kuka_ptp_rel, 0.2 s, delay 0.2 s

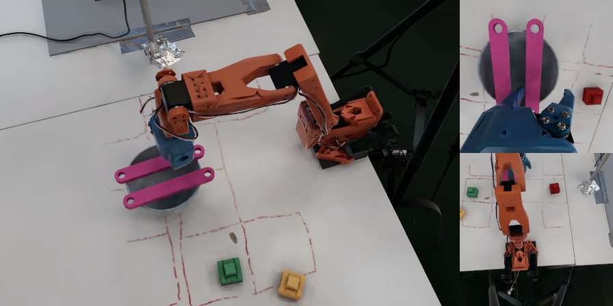R joints -2 21 -28 91 -83, 250 -6 83, 11 -4 -99, 10 -99 5, 49. Camera 256 298 659, -13 -44 -89, -96 29 0

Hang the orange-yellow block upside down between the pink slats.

PTP_REL {A1 -0.69, A2 -0.10, A3 -3.50, A4 2.79, A5 -0.16}
GRIP(49.8)
